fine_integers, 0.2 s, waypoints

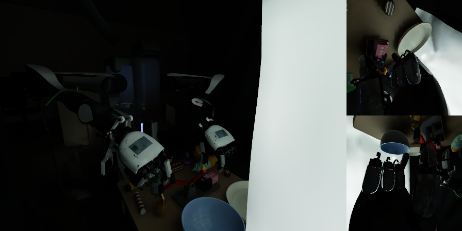R 473 -166 141, -10 85 -51, -99 -8 6, 35, tips 49 100 62, 51 41 68, 27 74 -2, 39 71 -18, 48 69 -36. L 452 77 76, 5 -42 -90, 99 11 1, 43, tips 33 -114 65, 36 -37 73, 25 -74 9, 40 -72 -4, 57 -69 -15. Camera 821 -345 411, -81 53 -25, 55 84 0
47285,-16562,14106,-16590,15852,10047,3471,4871,10004,6190,5050,4076,6775,2723,7370,-239,3922,7132,-1790,4784,6872,-3616,45197,7720,7563,18522,20740,-4094,4345,3251,-11356,6495,3594,-3720,7328,2516,-7404,871,4048,-7237,-436,5694,-6916,-1545

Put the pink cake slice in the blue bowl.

47447,-16560,13350,-16839,16169,9652,3962,4873,9952,6179,5057,4141,6749,2722,7370,-240,3921,7131,-1790,4782,6871,-3618,45388,7643,5406,18461,20865,-4036,4917,3269,-11205,6486,3597,-3800,7311,2516,-7404,871,4048,-7237,-436,5693,-6916,-1545
